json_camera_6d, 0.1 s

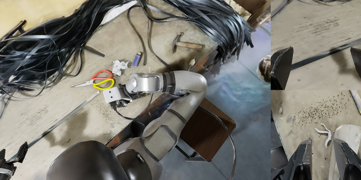R -76 52 642, -50 45 74, -34 -89 31, 28. L -438 211 559, -19 -56 81, 95 -32 0, 80. Camera 711, 0 -28 -96
{"right": {"position": [-0.076, 0.052, 0.642], "rotation": [-0.795, 0.096, -0.598, -0.341, -0.887, 0.311], "gripper": 0.028}, "left": {"position": [-0.438, 0.211, 0.559], "rotation": [-0.257, -0.766, -0.590, 0.948, -0.319, 0.002], "gripper": 0.080}}

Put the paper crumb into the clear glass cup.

{"right": {"position": [-0.081, 0.082, 0.642], "rotation": [-0.813, 0.122, -0.569, -0.353, -0.881, 0.315], "gripper": 0.029}, "left": {"position": [-0.438, 0.211, 0.559], "rotation": [-0.256, -0.766, -0.590, 0.948, -0.319, 0.002], "gripper": 0.080}}
